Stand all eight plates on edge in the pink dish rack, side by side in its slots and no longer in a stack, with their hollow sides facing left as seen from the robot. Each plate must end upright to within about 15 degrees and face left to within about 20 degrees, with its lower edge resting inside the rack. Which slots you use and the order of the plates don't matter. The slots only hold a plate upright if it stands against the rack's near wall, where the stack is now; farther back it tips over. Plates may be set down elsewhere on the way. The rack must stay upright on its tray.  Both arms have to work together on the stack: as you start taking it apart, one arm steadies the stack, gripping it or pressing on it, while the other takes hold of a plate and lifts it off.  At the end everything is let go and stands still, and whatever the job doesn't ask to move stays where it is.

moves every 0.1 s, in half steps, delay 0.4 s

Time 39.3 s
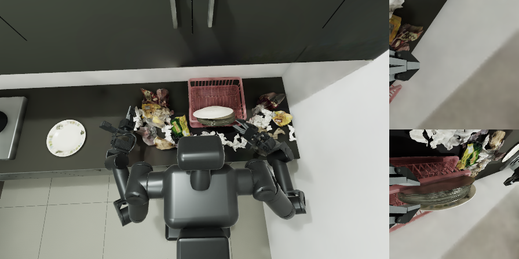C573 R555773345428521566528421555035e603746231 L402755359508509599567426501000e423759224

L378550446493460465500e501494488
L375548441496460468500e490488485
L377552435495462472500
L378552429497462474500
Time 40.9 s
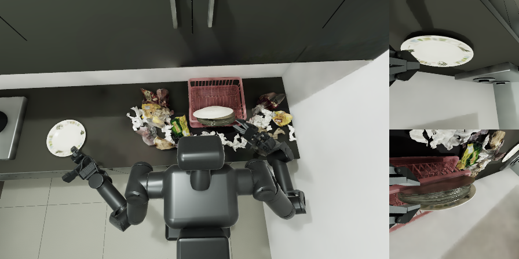C573 R555773345428521566528421555035e603746231 L311791309429531563478405523000e418756222

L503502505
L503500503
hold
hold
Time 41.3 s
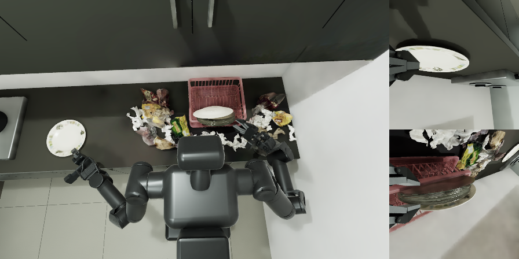C573 R555773345428521566528421555035e603746231 L310796309429532563477405522000e417757224

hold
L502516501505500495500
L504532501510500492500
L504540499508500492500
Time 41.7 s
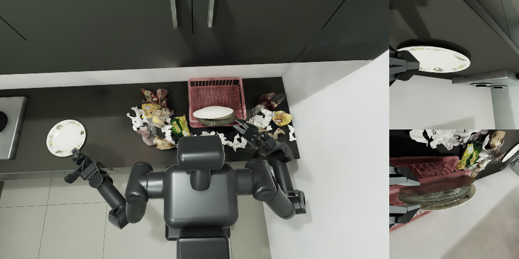C573 R555773345428521566528421555035e603746231 L311796309429532563478405523000e416756224

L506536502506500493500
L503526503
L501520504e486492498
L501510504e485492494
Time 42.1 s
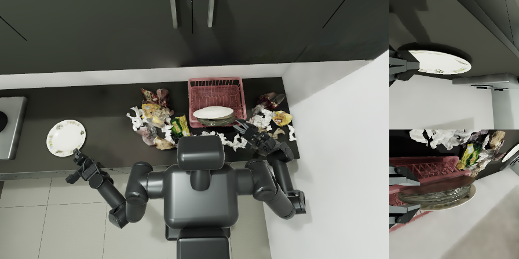C573 R555773345428521566528421555035e603746231 L311801309430531565475405518000e416757225

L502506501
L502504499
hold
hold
